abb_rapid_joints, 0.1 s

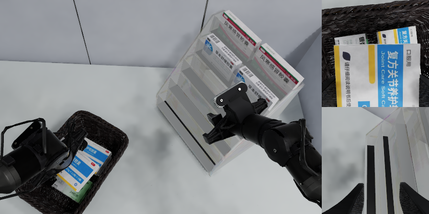R joints 20 70 -56 5 35 -19, 327 -172 278, 63 32 -71, 54 -83 10, 40. L joints -35 77 -49 17 57 -94, 240 212 171, 26 12 -96, 78 -62 13, 80. Camera -20 -7 897, 50 -3 -86, 1 -100 4
T_ROB_R: MoveAbsJ [20.4,69.7,-55.9,5.4,35.0,-19.3], vmax, fine, tool0;
T_ROB_R: g_MoveTo 40.3;
T_ROB_L: MoveAbsJ [-35.3,77.3,-48.6,17.5,57.5,-93.5], vmax, fine, tool0;
T_ROB_L: g_MoveTo 80.5;

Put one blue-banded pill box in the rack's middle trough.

T_ROB_R: MoveAbsJ [20.7,69.2,-58.8,12.3,41.3,-17.6], vmax, fine, tool0;
T_ROB_R: g_MoveTo 40.6;
T_ROB_L: MoveAbsJ [-38.4,75.6,-50.9,16.1,53.8,-90.5], vmax, fine, tool0;
T_ROB_L: g_MoveTo 75.4;
